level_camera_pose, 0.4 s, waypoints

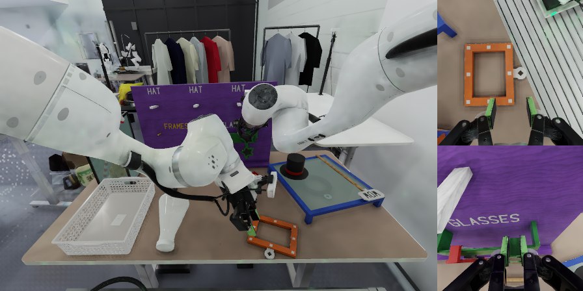R 113 334 754, 2 59 81, 100 1 -3, 15. L 83 477 383, 39 91 -17, -38 -1 -93, 46. Camera 558, -2 48 88, 100 4 0
R528583438502559581600501497015 L521619346539591483462499407046

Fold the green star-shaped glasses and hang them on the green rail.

R528585438503558581600501496000 L521619346539591483462499407047
